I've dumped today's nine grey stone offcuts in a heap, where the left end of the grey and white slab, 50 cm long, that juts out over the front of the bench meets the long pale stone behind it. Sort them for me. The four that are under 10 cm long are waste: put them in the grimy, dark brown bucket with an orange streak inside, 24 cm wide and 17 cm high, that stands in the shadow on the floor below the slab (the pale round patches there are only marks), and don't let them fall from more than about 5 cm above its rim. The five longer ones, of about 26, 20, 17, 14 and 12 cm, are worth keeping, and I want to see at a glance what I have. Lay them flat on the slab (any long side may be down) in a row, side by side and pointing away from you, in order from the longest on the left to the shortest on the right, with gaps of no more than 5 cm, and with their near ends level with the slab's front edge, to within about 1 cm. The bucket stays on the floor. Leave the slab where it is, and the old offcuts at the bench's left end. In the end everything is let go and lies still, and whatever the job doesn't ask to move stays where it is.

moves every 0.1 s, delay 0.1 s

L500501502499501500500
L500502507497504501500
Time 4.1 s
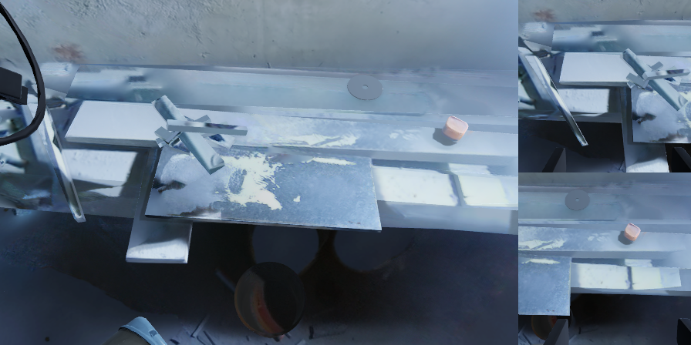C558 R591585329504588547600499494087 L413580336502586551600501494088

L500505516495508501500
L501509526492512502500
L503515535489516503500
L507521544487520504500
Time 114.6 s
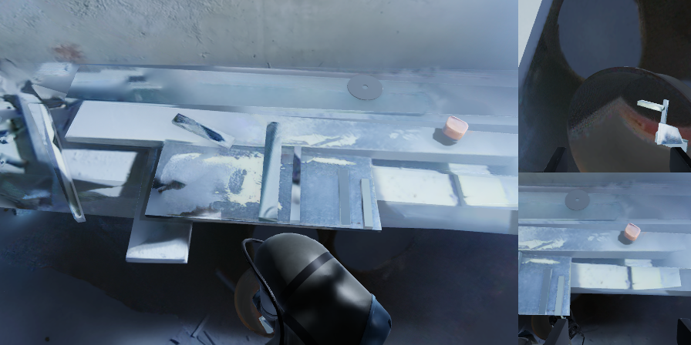C558 R591585329504588547600499494087 L522794330470584546548555432086

L550402494498506497500
L546396487498506497500
L539392480498506497500
L531390473497507497500
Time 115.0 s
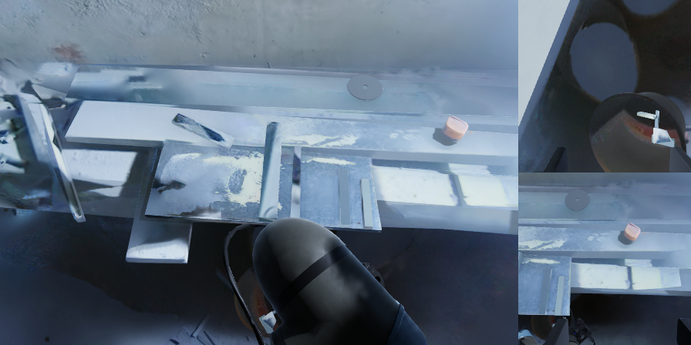C558 R591585329504588547600499494087 L540758328476586546545551427086

L522390466497507496500
L513393459497507496500
L504398454498506496500
L495404451498506497500
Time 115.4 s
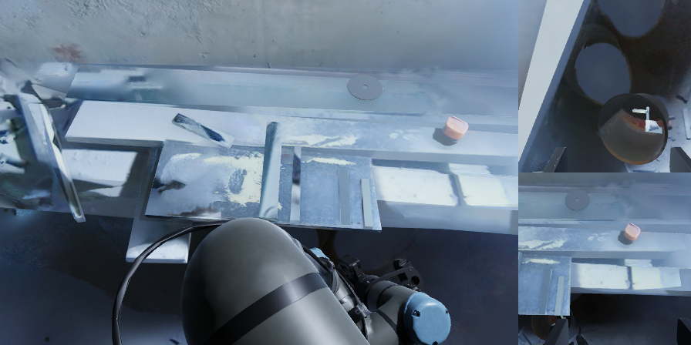C558 R591585329504588547600499494087 L547718315484588545541547422086

L487412450497506497500
L481421449497506497500
L476431451497506497500
L473441453498506498500
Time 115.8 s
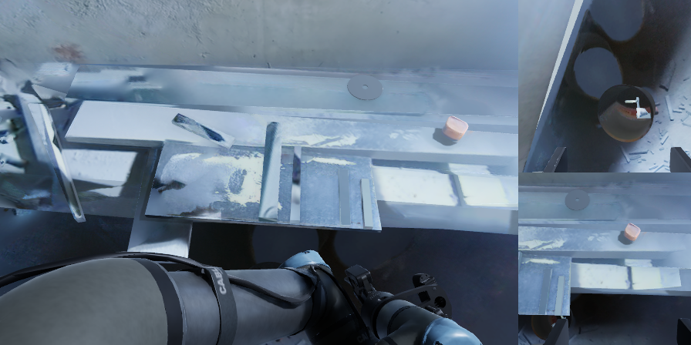C558 R591585329504588547600499494087 L542686298491590543537543418086

L472450457498505498500
L472460461498504498500
L474468467498503498500
L478477474498503499500
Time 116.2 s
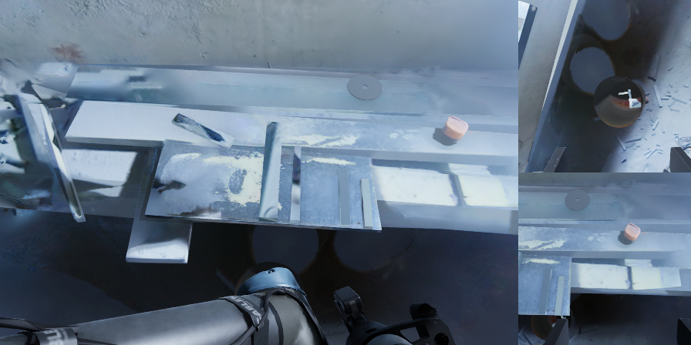C558 R591585329504588547600499494087 L532668282496591541533540414086

L483484481
L489492488
L495497494
L499500498
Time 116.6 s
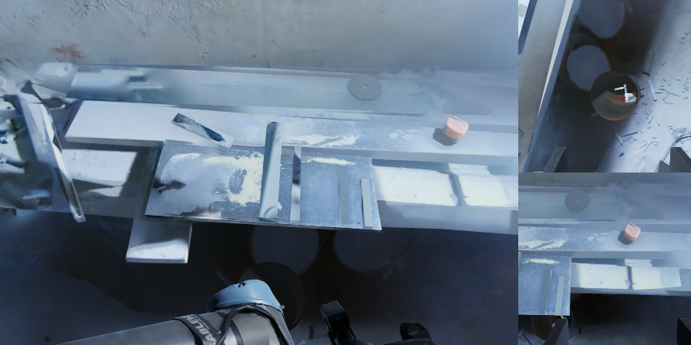C558 R591585329504588547600499494087 L527663276498592540531539413086

hold
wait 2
L501501504499499499500
L503501516498492498500
L505500535497482496500
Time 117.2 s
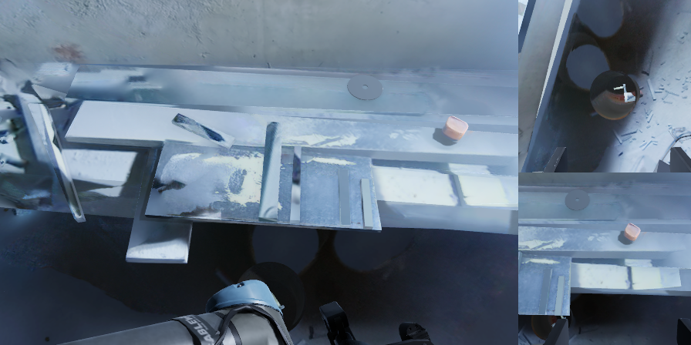C558 R591585329504588547600499494087 L527663277498592539533538413086

L504500555496472494500
L501501574495464491500
L495502590494456490500
L486503604494450489500
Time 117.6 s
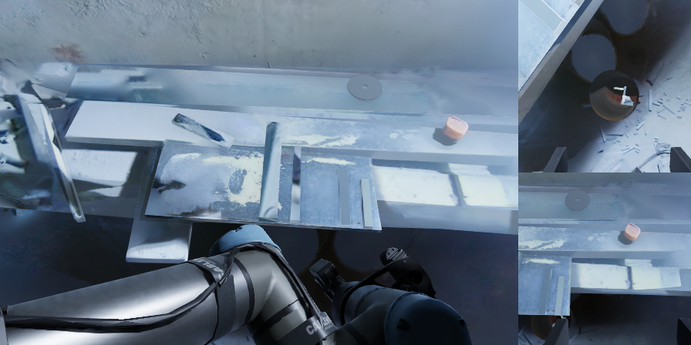C558 R591585329504588547600499494087 L527663298493594532565529430086

L473503614494446489500
L459504621495443488500
L444504623495441488500
L431504619495441488500
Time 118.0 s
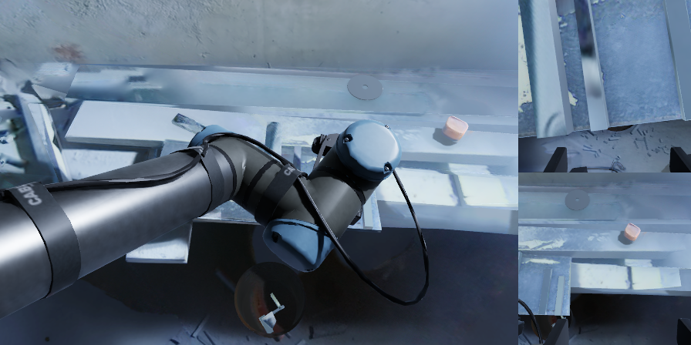C558 R591585329504588547600499494087 L517663339489598519598514487086

L419504612495442489500
L412505601496445490500
L408505588497449491500
L412505572497456492500
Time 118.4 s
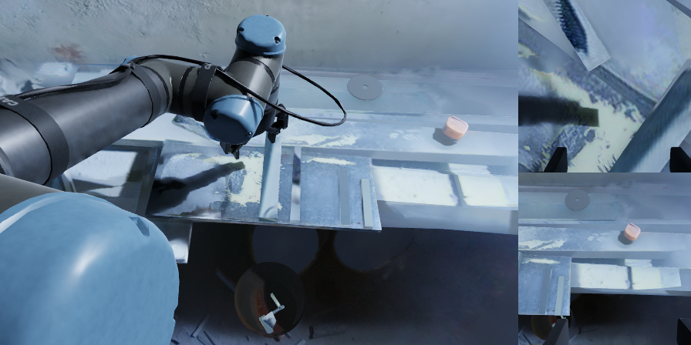C558 R591585329504588547600499494087 L487665379494600507583502556086

L422504556498463493500
L439504540498473495500
L462503523499483497500
L483502510499493499500
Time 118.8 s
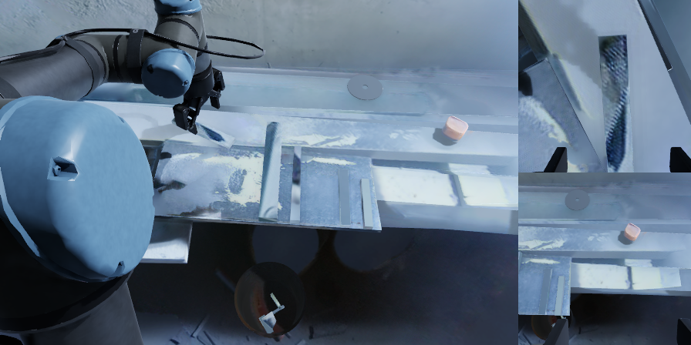C558 R591585329504588547600499494087 L461666398500600503551498586086

L496501502
hold
hold
hold
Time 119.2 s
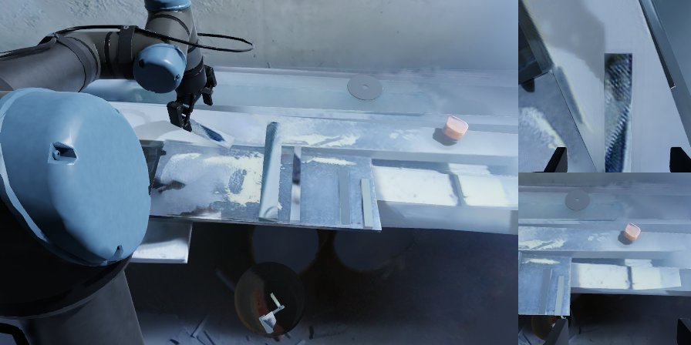C558 R591585329504588547600499494087 L458666399500600502548498588086

L502506501500500500466
L505511501500500500466
L505514501500500499467
L503514499499500500483
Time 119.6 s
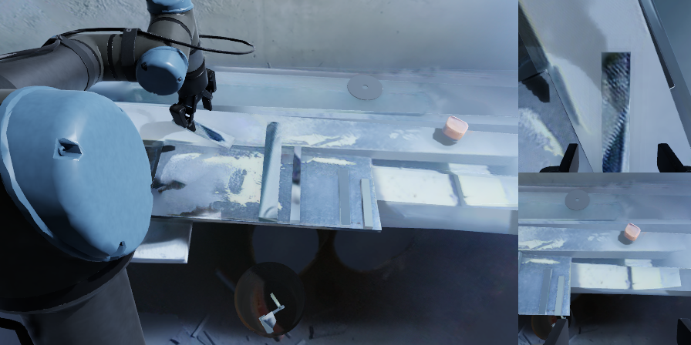C558 R591585329504588547600499494087 L459668400500600502548498588061

L501514499
L500514499
L500514500
L500514500
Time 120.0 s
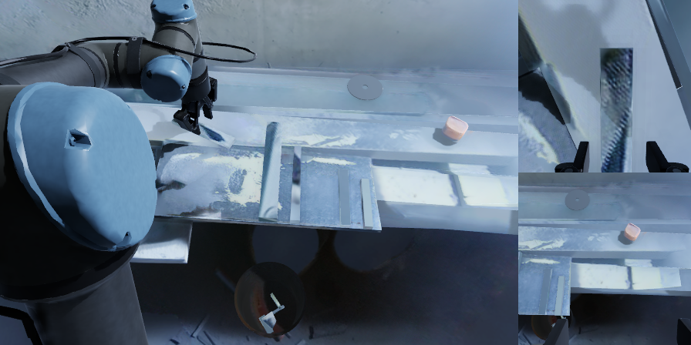C558 R591585329504588547600499494087 L460673400500600502548498588052

L500512500
L500510499
L500507499
L500505499
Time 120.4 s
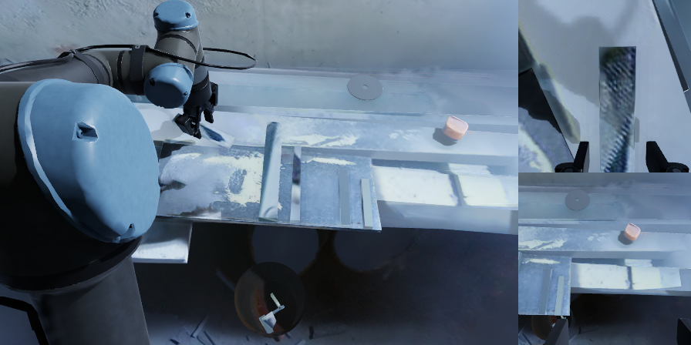C558 R591585329504588547600499494087 L460677400500600502548498588052

L500503500500500500460
L500502499500500500460
L500502499500500500460
L500501499500500500465
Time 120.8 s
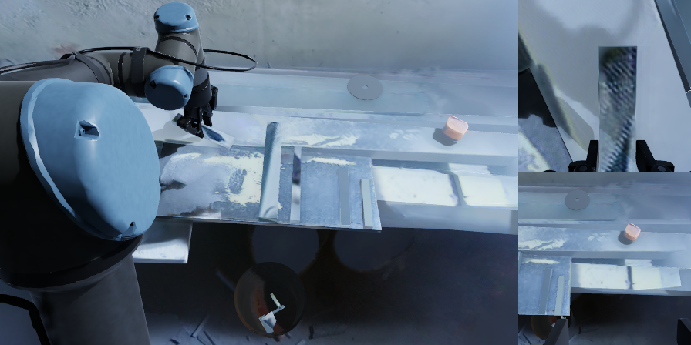C558 R591585329504588547600499494087 L460677400500600502548498588033

L500500499500500499470
L500500499500500499470
L500498499500500500470
L500495499
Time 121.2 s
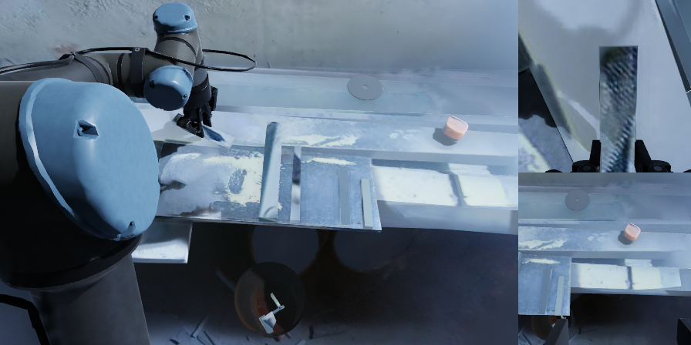C558 R591585329504588547600499494087 L460677400501600502548498588031

L500490499
L501485501
L501483501
L501483501
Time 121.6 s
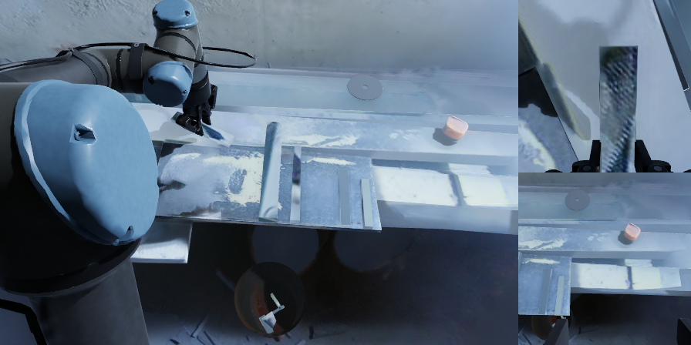C558 R591585329504588547600499494087 L459675400500600501548499588031

L500483500
L500483501
L500483501
L500483501
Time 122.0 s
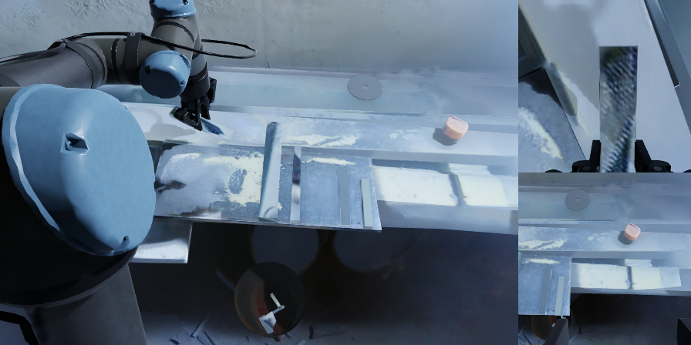C558 R591585329504588547600499494087 L460669400500600501548499588031

L500488500
L500493500
L500497501
L500498501
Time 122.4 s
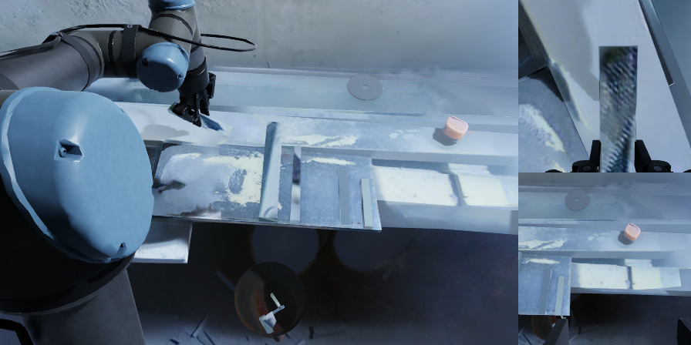C558 R591585329504588547600499494087 L460666400500600501548499588031

hold
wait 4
L509500497500504500490
L533501488500514500490
L566502474500528500490
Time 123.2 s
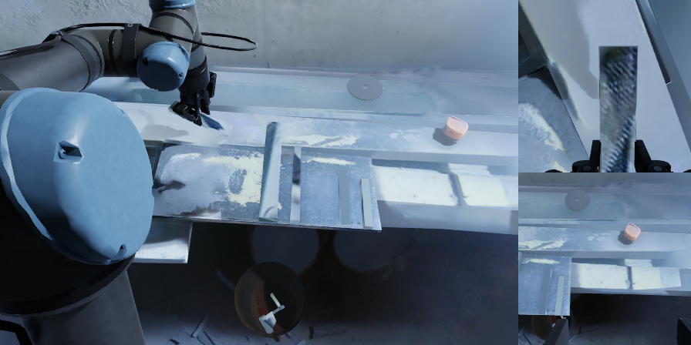C558 R591585329504588547600499494087 L462666399500600502551498586031

L594503458499540501490
L610503443499548501490
L613503431498552501490
L606504424499552501490
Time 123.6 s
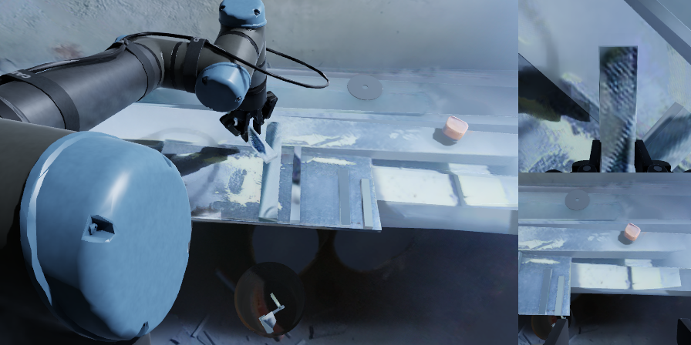C558 R591585329504588547600499494087 L495667384500600501586499551031

L591503426499547501490
L569503435499538501490
L542502457499524501490
L518502479499511500490
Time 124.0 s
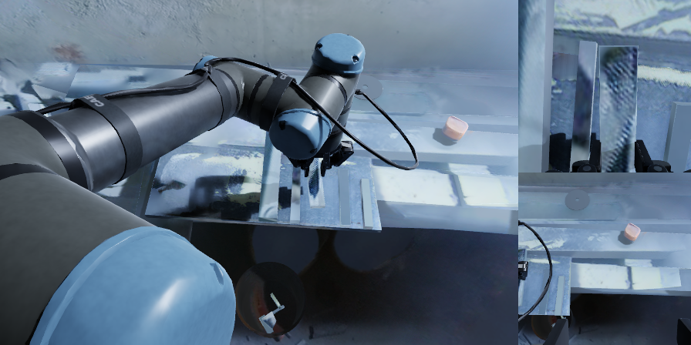C558 R591585329504588547600499494087 L526667359499600500600501498031

L504501495
hold
hold
hold
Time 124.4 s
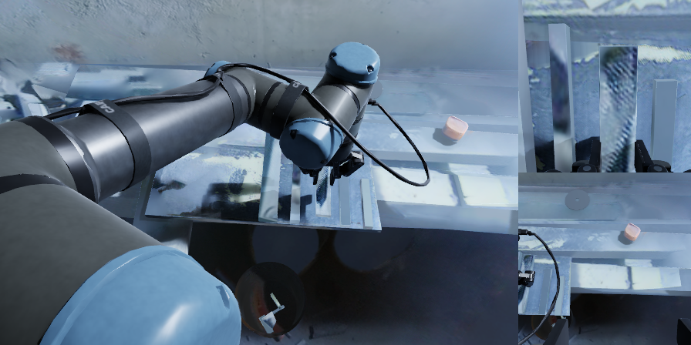C558 R591585329504588547600499494087 L529668356500600499600500492031

hold
L499505500
L499510500501500500490
L499514500
L499517499502500500490
L499517499
L498517499502500499490
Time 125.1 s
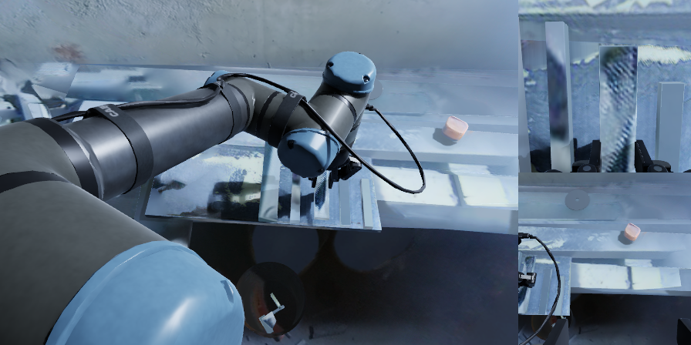C558 R591585329504588547600499494087 L529672356500600501600500492031

L499513500
L499511500
L500507500
L500506500
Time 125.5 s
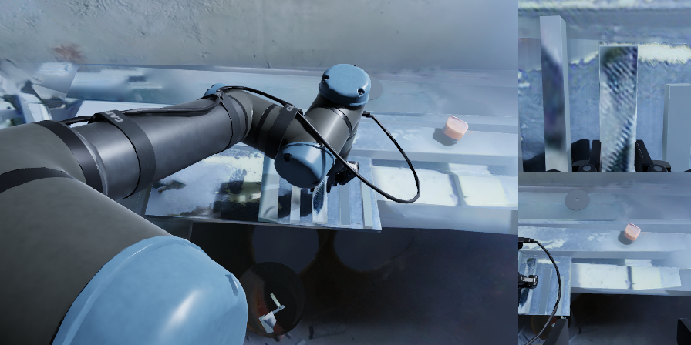C558 R591585329504588547600499494087 L528676356501600503600499492031

L500504499499500501514
L500503500499500501514
L500502500499500500514
L500501500500500500509
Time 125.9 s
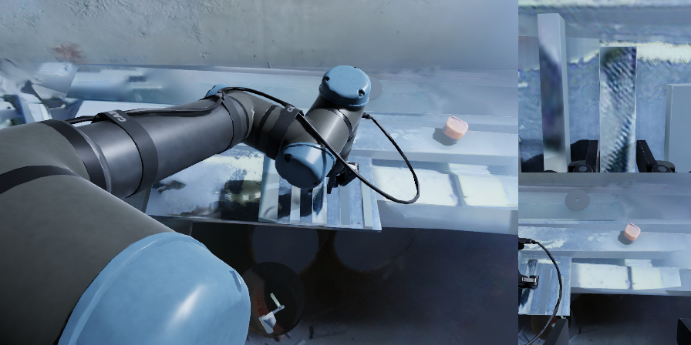C558 R591585329504588547600499494087 L528677356500600502600500492040

L500496500
L500490499
L500484500
L500481500
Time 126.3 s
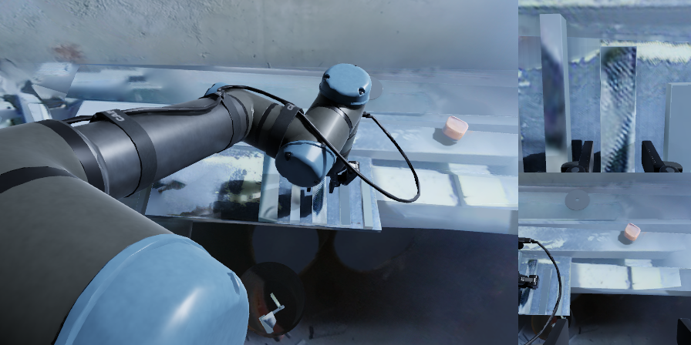C558 R591585329504588547600499494087 L528675356500600502600500492044

L500481501
L500482501
L501482501
L500482501
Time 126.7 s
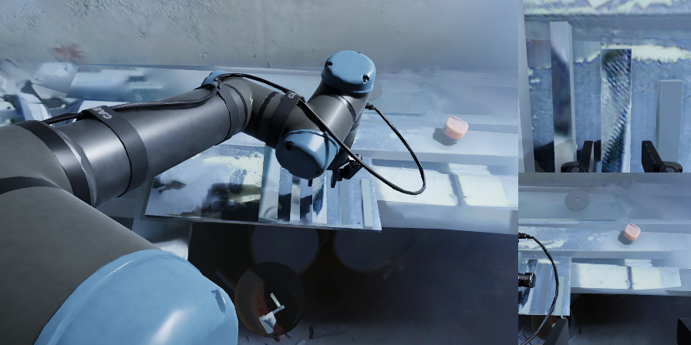C558 R591585329504588547600499494087 L528669356500600502600500492044

L500481501
L500482500
L500487500
L500488500
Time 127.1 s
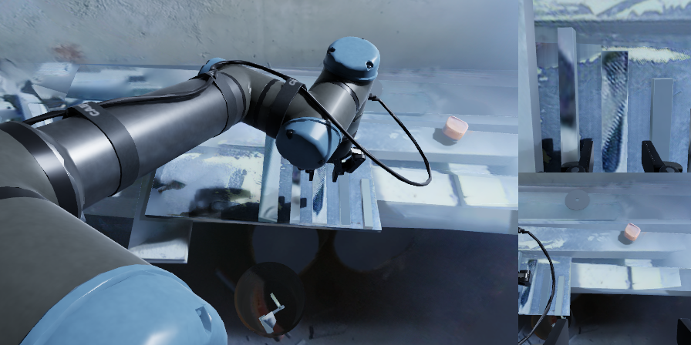C558 R591585329504588547600499494087 L528663356500600502600500492044

L500486501
L500487501
L500493501
hold
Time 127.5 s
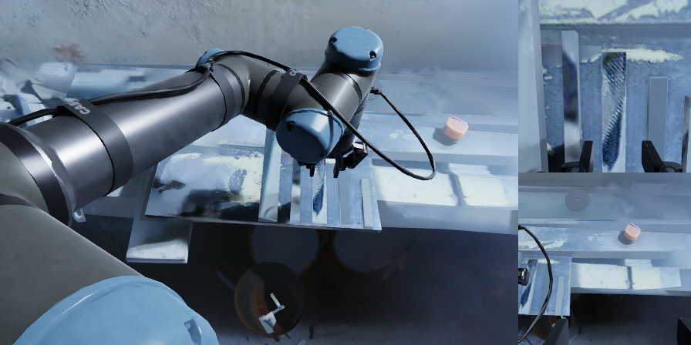C558 R591585329504588547600499494087 L528660356500600502600500492044

hold
hold
hold
hold
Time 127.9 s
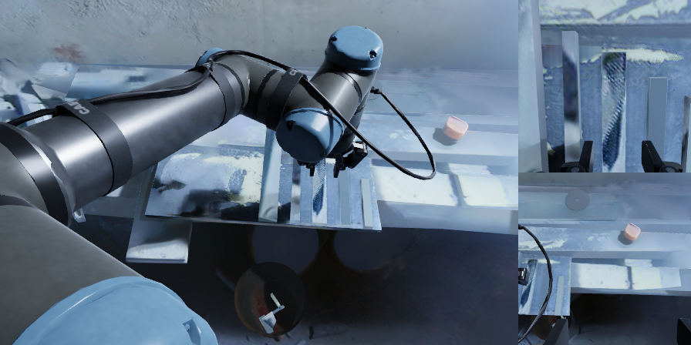C558 R591585329504588547600499494087 L528659356500600502600500492044

hold
hold
hold
hold
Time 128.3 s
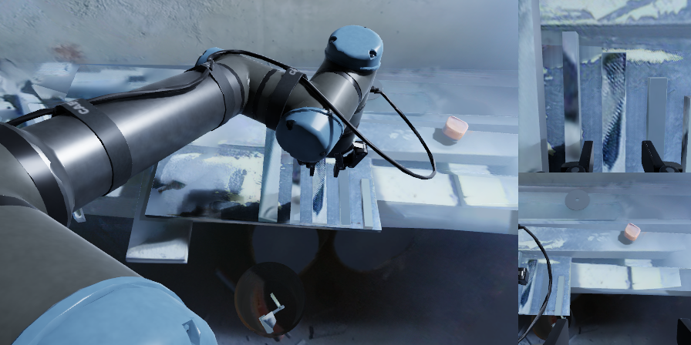C558 R591585329504588547600499494087 L528659356500600502600500492044

hold
hold
hold
hold
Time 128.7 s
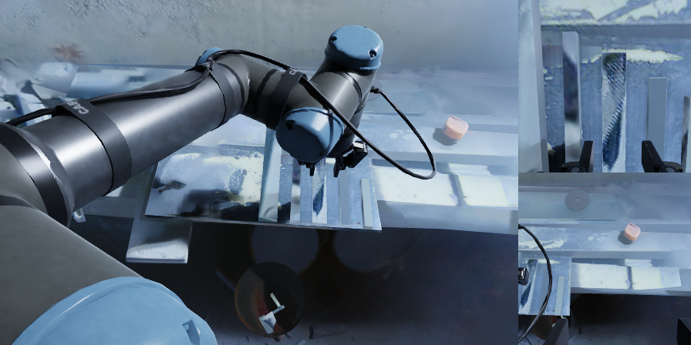C558 R591585329504588547600499494087 L528659356500600502600500492044

done
